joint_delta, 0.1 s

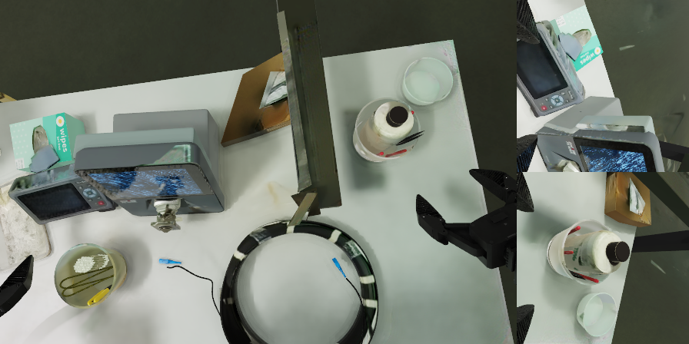R joints 79 -77 -53 -142 -77 24 -18, 364 -263 170, 64 30 -71, 42 -91 0, 92. L joints 33 7 61 -139 1 44 -76, 263 454 209, 76 -29 -59, -36 -93 0, 92. Camera 284 -1 840, 14 7 -99, 0 -100 -7

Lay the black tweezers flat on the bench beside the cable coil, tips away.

R501500501503502498503500
